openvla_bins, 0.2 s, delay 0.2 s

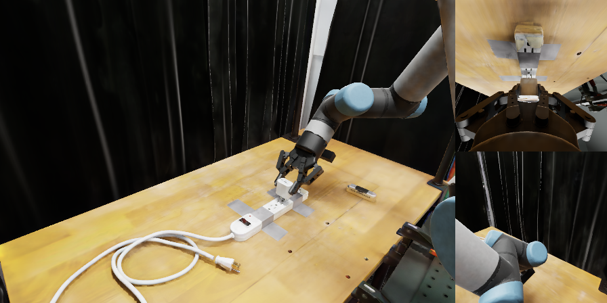R 162 92 806, -55 83 -12, 67 34 -66, 40. Camera 518, 3 -89 -45

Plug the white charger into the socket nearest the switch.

130 127 129 128 128 128 76
